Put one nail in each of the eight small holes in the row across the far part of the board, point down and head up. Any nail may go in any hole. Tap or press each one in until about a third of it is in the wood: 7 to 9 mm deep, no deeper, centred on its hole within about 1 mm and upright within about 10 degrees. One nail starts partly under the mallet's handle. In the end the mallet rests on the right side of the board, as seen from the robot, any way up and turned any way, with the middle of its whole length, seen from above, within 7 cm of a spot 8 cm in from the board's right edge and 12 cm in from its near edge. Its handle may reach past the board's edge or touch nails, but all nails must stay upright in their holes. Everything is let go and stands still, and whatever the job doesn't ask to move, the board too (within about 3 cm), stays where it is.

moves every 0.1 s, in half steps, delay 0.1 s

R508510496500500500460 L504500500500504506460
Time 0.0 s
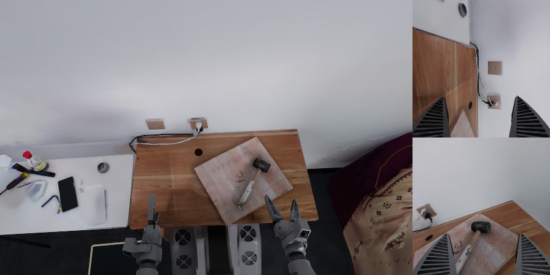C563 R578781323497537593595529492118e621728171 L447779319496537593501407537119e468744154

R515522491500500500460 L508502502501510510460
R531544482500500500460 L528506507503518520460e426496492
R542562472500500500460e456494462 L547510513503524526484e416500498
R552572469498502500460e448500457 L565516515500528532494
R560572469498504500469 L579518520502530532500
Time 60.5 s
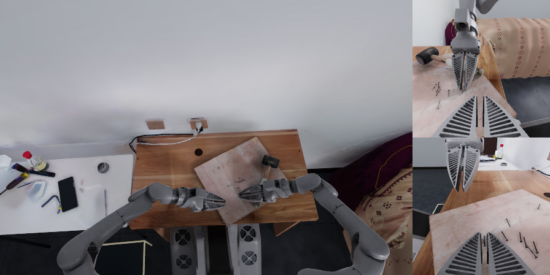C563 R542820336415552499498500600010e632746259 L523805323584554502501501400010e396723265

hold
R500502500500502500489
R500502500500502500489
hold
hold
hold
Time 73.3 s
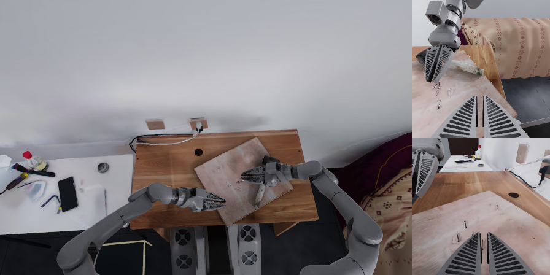C563 R545816359416552511512498599011e628742271 L523805323584554502501501400010e396723265

R500508498
hold
hold
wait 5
R498506498
R498510498500502498500
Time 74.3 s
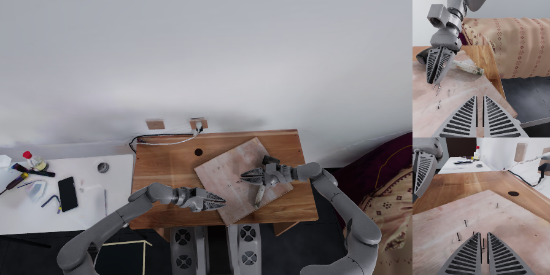C563 R544817358415551511513500599011e628743270 L523805323584554502501501400010e396723265

R498512500
R502512498
R502512498
R502512500
R502508500
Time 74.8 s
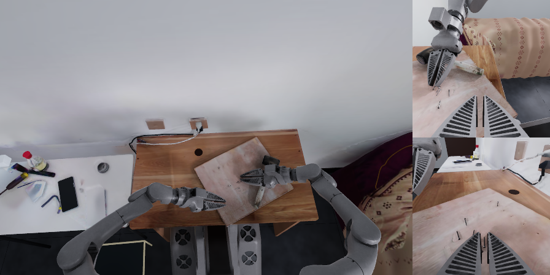C563 R544819358415552512514500599011e628744270 L523805323584554502501501400010e396723265

R502504500
R502504498
R502504498
R502504498
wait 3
R502502500500500500488
R502502500498500500488
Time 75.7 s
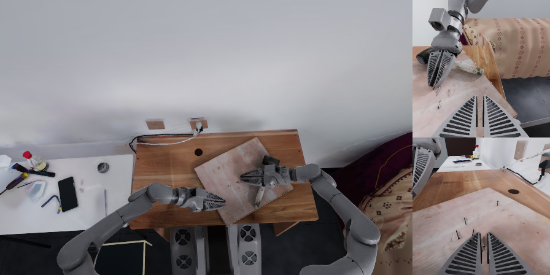C563 R544820358415552512514499599011e627744270 L523805323584554502501501400010e396723265

hold
R500500498
hold
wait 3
R502486502
R502470504500498498500
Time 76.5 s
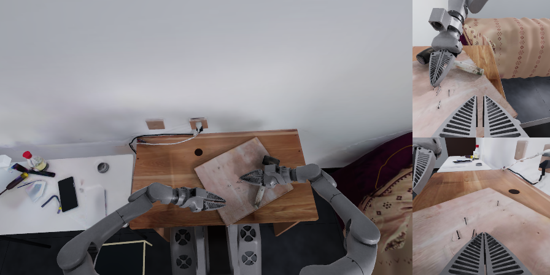C563 R544819358415552512514500599000e627744270 L523805323584554502501501400010e396723265

R503460514513486491500
R503458522523476481500
R500452534531466478500
R498450536535460476500
R498454542537458474500
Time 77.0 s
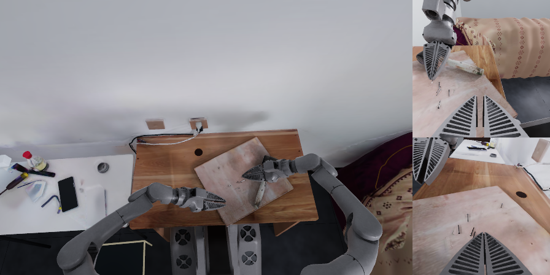C563 R546815359422562505497488599000e627740275 L523805323584554502501501400010e396723265

R496458542538458472500
R496462544538456472500
R496466540537456474500
R494472538537456474500
R496478534538456472500
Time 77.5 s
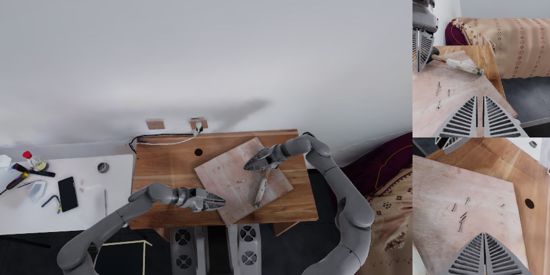C563 R548809369442582501450464579000e619733288 L523805323584554502501501400010e396723265

R496482534536456472500
R494482532536456472500
R494484532536456472500e487462523
R492486532536456472500e491464520
R492482538538456472500
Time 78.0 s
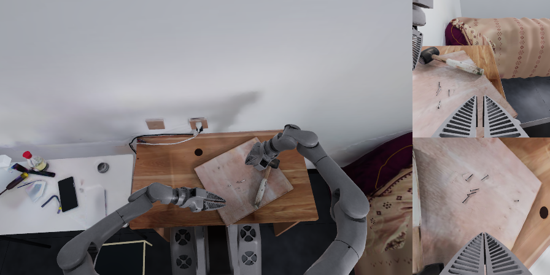C563 R550808377466593511416464540000e614727295 L523805323584554502501501400010e396723265

R492488532536454472500
R495498526534454472500
R493502524534456472500
R493506520529460476500
R495508518527464477500
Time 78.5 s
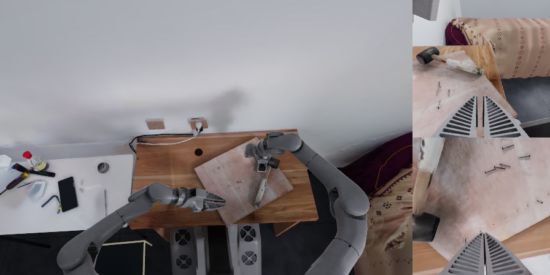C563 R551808386484593532401485495000e613724296 L523805323584554502501501400010e396723265

R497514512521470481500
R496516506517476485500
R498522504508488492500
R496528504
R498516506
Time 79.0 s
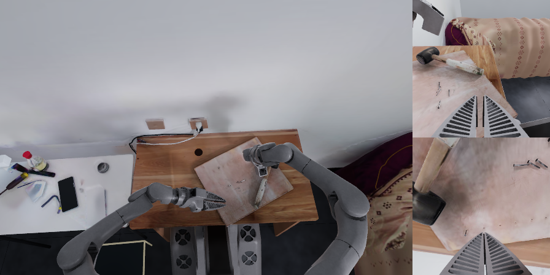C563 R551812389489590543404501474000e614726295 L523805323584554502501501400010e396723265

R496504502
R496498502
R496496504
R496496504
R496496502
R498496502
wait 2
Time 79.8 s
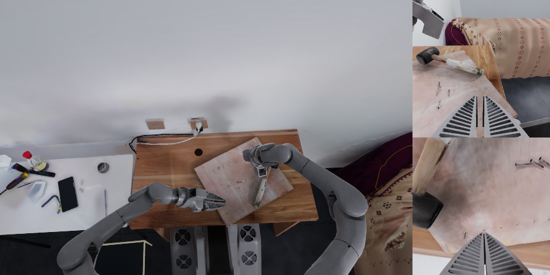C563 R551814390489590543403500474000e614727295 L523805323584554502501501400010e396723265

R498504502
R498512502
R500516502
R502516500
R502512498
R502510498
R502512498
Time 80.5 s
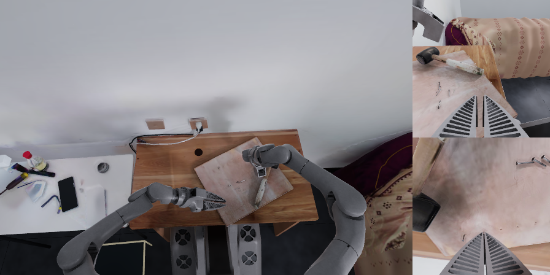C563 R551816390488590543403500474000e613728295 L523805323584554502501501400010e396723265

R502512498
R502512498
R502510500
R502510500
R502508500
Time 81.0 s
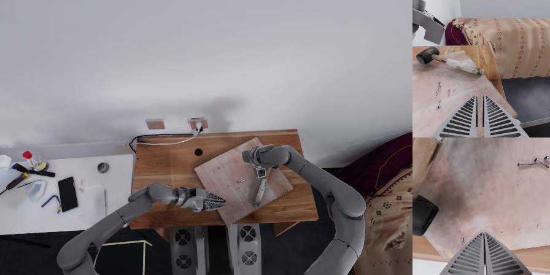C563 R551817390488590543403500474000e613729295 L523805323584554502501501400010e396723265

R502508498
R500504500
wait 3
R500504500
R500506500
hold
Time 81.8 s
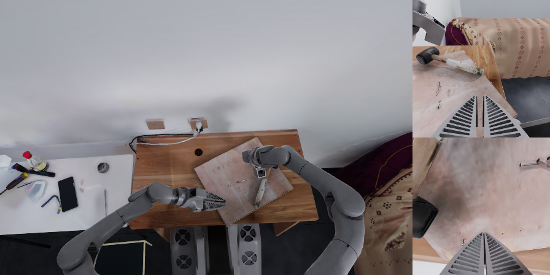C563 R551818390489590543403500474000e613729295 L523805323584554502501501400010e396723265

hold
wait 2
R500500500500500500514
R500498500500500500512
R500492506500500500509
R497484510
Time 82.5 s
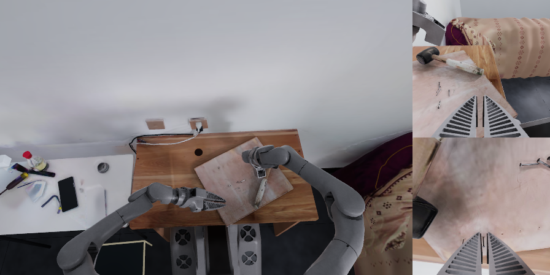C563 R551818390489590543403500474010e613729295 L523805323584554502501501400010e396723265

R498484508
R498490506
R500494502
R498494500
R500496498
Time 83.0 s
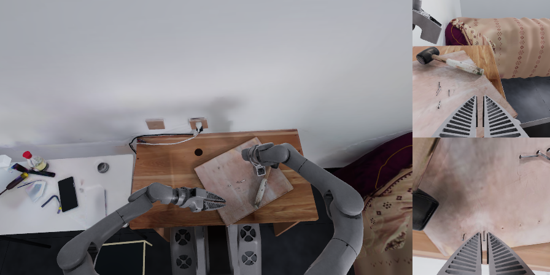C563 R550817392489590543403500474010e612728296 L523805323584554502501501400010e396723265

R500496498
hold
hold
hold
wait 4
R500500500500500500490
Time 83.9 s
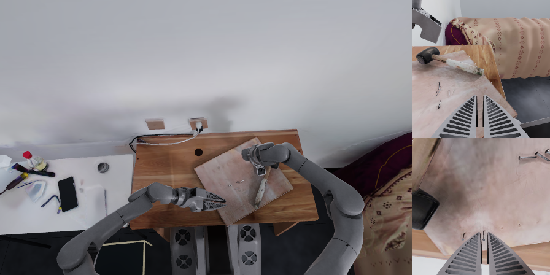C563 R550816392489590543403500474010e612728296 L523805323584554502501501400010e396723265

R500500500500500500490
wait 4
R500504500
R500508498
R500510496
R500512496
R500514494
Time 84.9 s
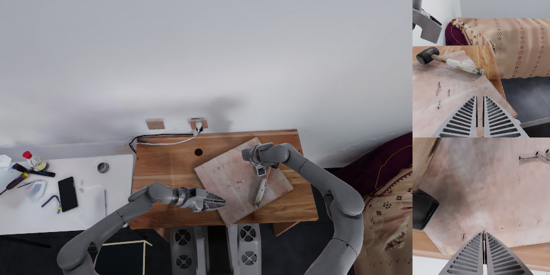C563 R550816392489589543403500474003e612728296 L523805323584554502501501400010e396723265

R500516494
R500516492
R500514492
R500506500
R500500504
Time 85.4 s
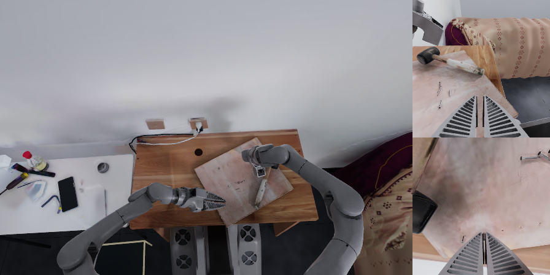C563 R550818391488589543403500474003e612729295 L523805323584554502501501400010e396723265

hold
hold
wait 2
R500500502500500500514
R500500502500500500509
R500484498500500500506
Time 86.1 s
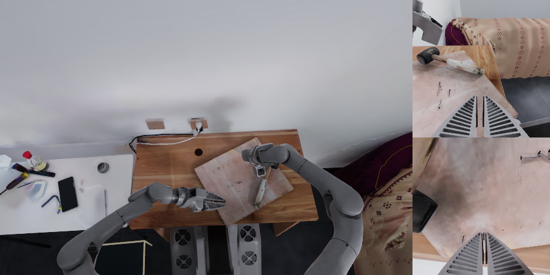C563 R550818391488590543403500474008e612728296 L523805323584554502501501400010e396723265

R500472492
R497462482488510505500
R493458474477520513500
R494460470469530516500
R492468462463534520500
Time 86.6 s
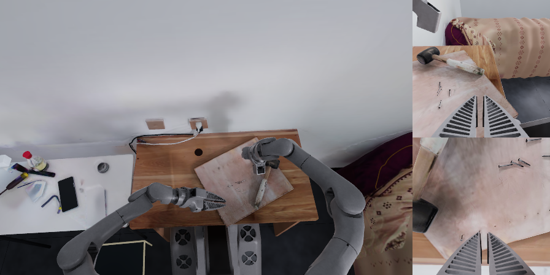C563 R549811386486593533402491485011e611725297 L523805323584554502501501400010e396723265

R490474461463536522500
R490480459463536520500
R492490456461536520500
R492496456461536520500
R494502456461538520500
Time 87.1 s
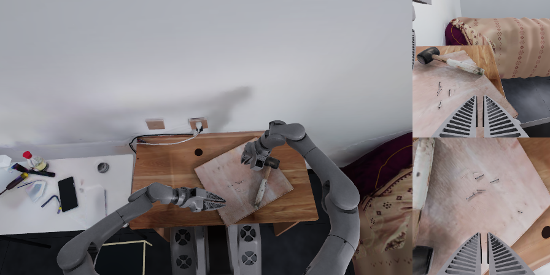C563 R546806375473596505407473524011e607724301 L523805323584554502501501400010e396723265

R495508452459538520500
R495514450459538522500e506506494
R495516450459538522500e513506491
R496504462461538520500
R496510458459538520500
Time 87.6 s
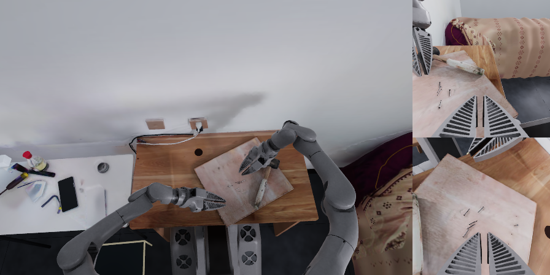C563 R543807362451586483428471563011e608727299 L523805323584554502501501400010e396723265

R497524450459538520500
R495526450459538520500
R494524454461534520500e524526471
R494526460463530518500e519524475
R497524474471526515500
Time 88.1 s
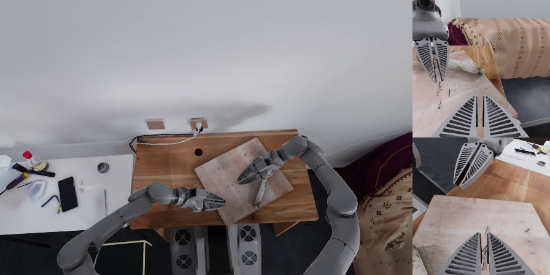C563 R540811350430566475457488589011e613734292 L523805323584554502501501400010e396723265

R497524476475522511500
R499524480482514507500
R497522486490508505500
R496512494496504504500
hold
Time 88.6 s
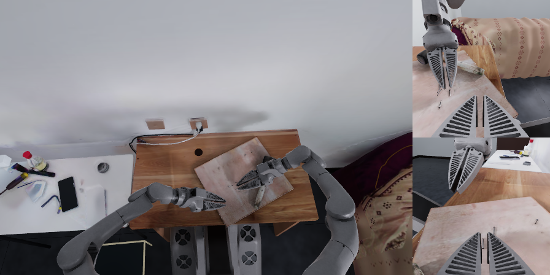C563 R539816346422557476470500595011e614739289 L523805323584554502501501400010e396723265

R496496502
R498496502
R498496502
hold
hold
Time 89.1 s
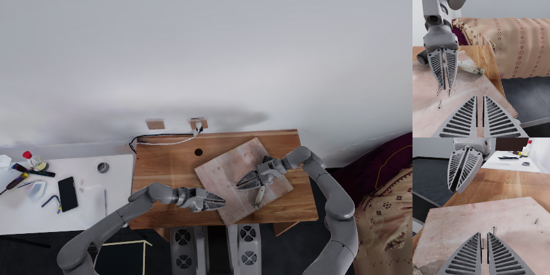C563 R539816346421556476471499596011e614740288 L523805323584554502501501400010e396723265

hold
R498510498
R498520494500502500500
R498518494
R502516496
R502514498
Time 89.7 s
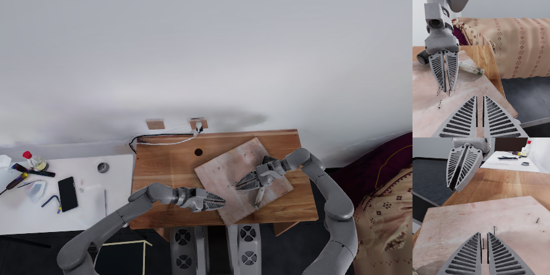C563 R538818346420556477471499596011e614741288 L523805323584554502501501400010e396723265

R500510496
R500504498
Re498492506
Re500492506
hold
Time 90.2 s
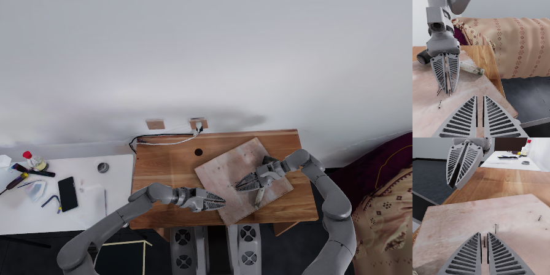C563 R538820345420555477472499596011e613742288 L523805323584554502501501400010e396723265

R504502500
hold
hold
hold
hold
hold
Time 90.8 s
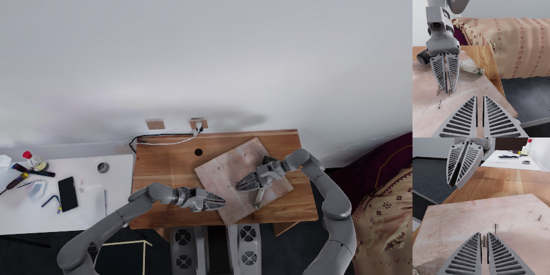C563 R539820345421556477471499596011e613741288 L523805323584554502501501400010e396723265

R500502500498500498488
R500502500498500498488
hold
hold
hold
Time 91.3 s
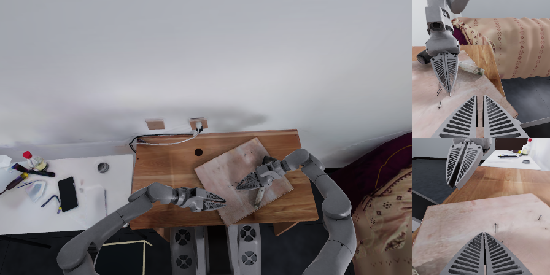C563 R539820346421556476471500596000e613740289 L523805323584554502501501400010e396723265

hold
R502488502
R502472504502498500500
R501464512514488497500
R503464518524476493500
R499460528534466494500
R496462534540460492500
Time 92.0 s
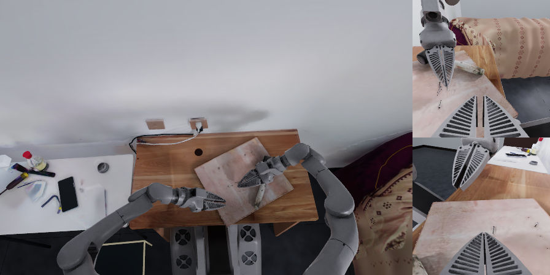C563 R540814348426562474460491591000e612736291 L523805323584554502501501400010e396723265

R496466538544458492500
R498470538544458492500
R498476536544456492500
R494476538544456492500
R492478540544458492500
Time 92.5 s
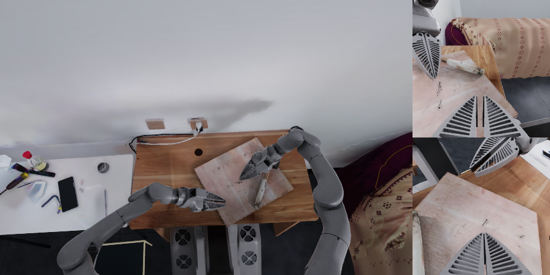C563 R542809356443578476429467563000e603730300 L523805323584554502501501400010e396723265

R492478540542458492500
R496482538542456492500
R492482536542456492500e497446516
R490480536542458494500e522446505
R494480536542458494500
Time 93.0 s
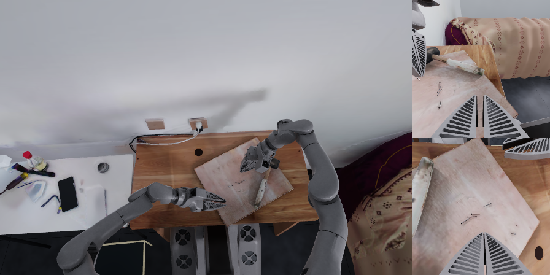C563 R542808366458590489410460517000e598722305 L523805323584554502501501400010e396723265

R496486540544458492500
R496492538544456492500
R494496534542458494500
R497504528540460492500
R497506526540460492500e548494472
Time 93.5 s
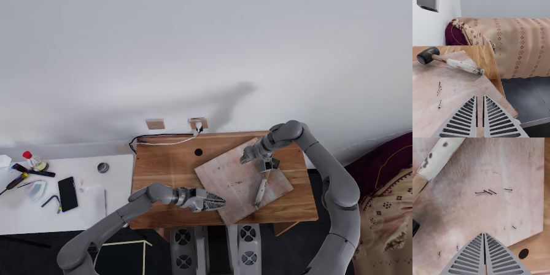C563 R543806376467594511410472467000e606718302 L523805323584554502501501400010e396723265

R497506528538460492500e548494470
R498502530536464494500
R495506526534468496500
R497516516526474495500
R497518510520480497500
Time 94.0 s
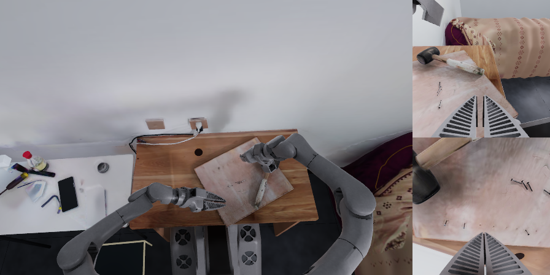C563 R544808384467589531425495434000e616719295 L523805323584554502501501400010e396723265

R498522508510488499500
R498526506
R498516504
R496506500
R496502500
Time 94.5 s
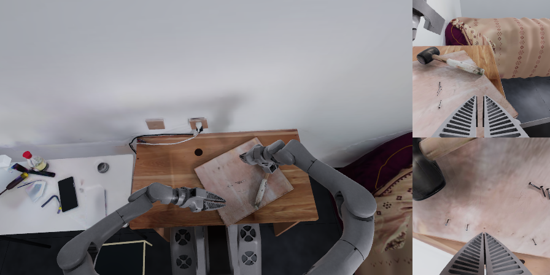C563 R544813386466587535430501429000e618721293 L523805323584554502501501400010e396723265

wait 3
R498508498
R500516498
R500514498
R500512498
R500510500
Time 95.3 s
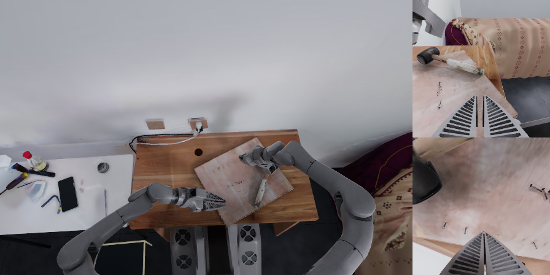C563 R543815385466587535430501429000e618722293 L523805323584554502501501400010e396723265

R500508500
R500506500
R500508500
R500510500
R500508500
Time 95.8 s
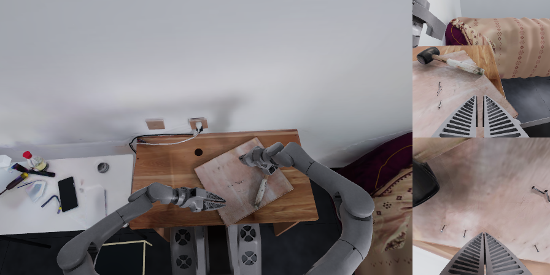C563 R543817385466587535430501429000e618723293 L523805323584554502501501400010e396723265

R500508500
R498506500
hold
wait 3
R498500502500500500514
R498498502500500500512
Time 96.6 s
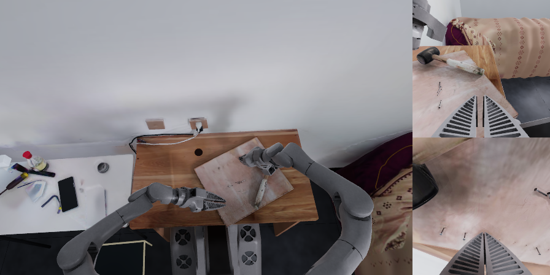C563 R543818385466587535430501429001e618723293 L523805323584554502501501400010e396723265

R496492504500500500509
R494486508
R494486508
R494490506
R496492504
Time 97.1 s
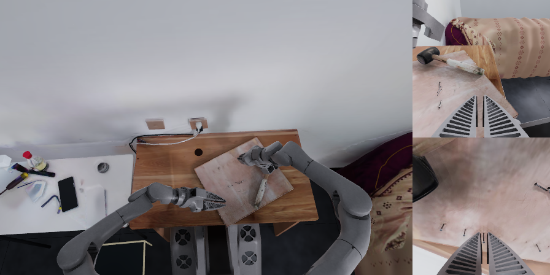C563 R542817386466587535430501429010e617723294 L523805323584554502501501400010e396723265

R498494502
R500494500
R500494500
R500494500
R500494500
R500496500
hold
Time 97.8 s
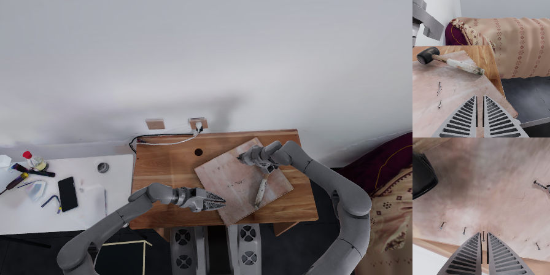C563 R542817387466587535430501429010e616723294 L523805323584554502501501400010e396723265

hold
hold
R502498502500500500490
R502500502500502500490
hold
hold
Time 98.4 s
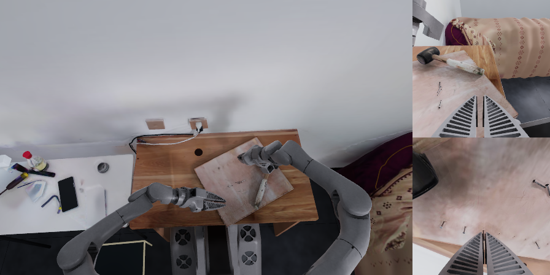C563 R542816387466587535429501429003e616723294 L523805323584554502501501400010e396723265

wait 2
R502504500
R502510498
R502512498
R502512496
R502512494
R502514494
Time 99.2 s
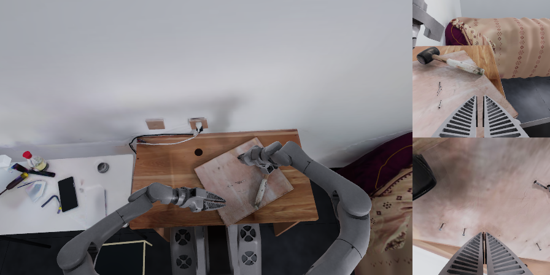C563 R542818387466587535429501430003e616723294 L523805323584554502501501400010e396723265

R500510494
R500510494
R498506498
R498502500
hold
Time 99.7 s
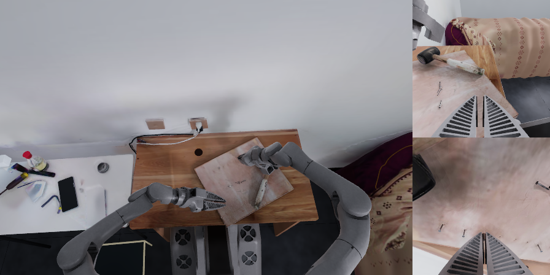C563 R542818387466587535429501430003e617724294 L523805323584554502501501400010e396723265

hold
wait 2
R500500498500498500514
R500500498500498500509
R500486496500498500506
R500472494
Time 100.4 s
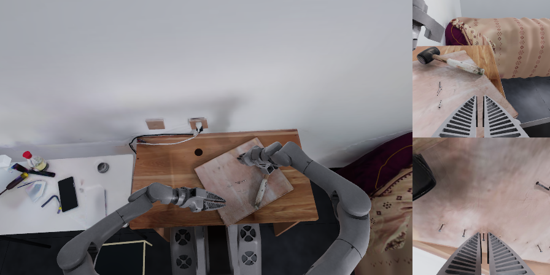C563 R542818387466587535429501429011e616723294 L523805323584554502501501400010e396723265

R501466488488512503500
R501462486478524507500
R505464484470532508500
R505470478465538510500
R507478478463540510500
